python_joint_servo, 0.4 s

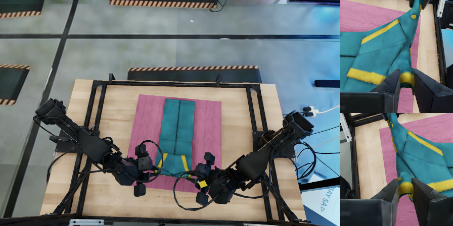R joints 38 100 90 -43 32 44, -198 -48 251, 11 73 -67, 96 -25 -11, 12. L joints -35 88 78 -38 -25 -33, -183 78 252, -2 -73 -68, -99 -8 11, 12. Camera -304 27 1034, 43 0 -90, 2 -100 0
right.servo_j([0.655, 1.738, 1.576, -0.757, 0.565, 0.764])
right.gripper.move(0.012)
left.servo_j([-0.608, 1.534, 1.369, -0.664, -0.429, -0.577])
left.gripper.move(0.012)

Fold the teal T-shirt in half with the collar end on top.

right.servo_j([0.624, 1.706, 1.632, -0.810, 0.527, 0.733])
right.gripper.move(0.000)
left.servo_j([-0.568, 1.521, 1.452, -0.741, -0.382, -0.546])
left.gripper.move(0.000)
